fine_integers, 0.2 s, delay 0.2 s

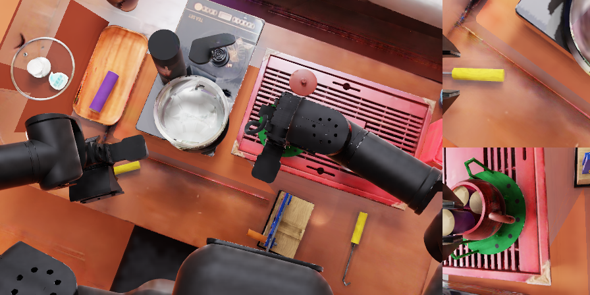R 422 -50 130, 24 -4 -97, 17 99 0, 29. L 235 325 60, 5 -9 -99, -90 -44 -1, 39. Camera 156 37 1252, 15 3 -99, 21 -98 0
42173,-4980,12978,2442,28895,-296,2912,23486,32461,5968,26227,-16305,1397,3900

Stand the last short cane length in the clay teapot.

42081,-5052,12399,2412,28928,-341,1820,23488,32486,5970,26216,-16308,1411,4018
